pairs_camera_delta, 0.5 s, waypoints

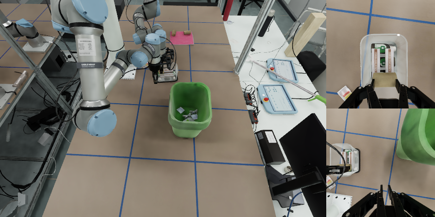R -50 -184 1118, 1 57 82, 9 82 -57, 20. L -17 -311 1354, 1 57 82, 8 82 -57, 61. Camera 1021, -1 -57 -82

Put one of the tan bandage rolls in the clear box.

R: rotation rx=-0.1 ry=-0.1 rz=+0.0 grip=-1 | L: position x=+0 y=+3 z=+8 rotation rx=+0.0 ry=-0.3 rz=-0.4 grip=+16
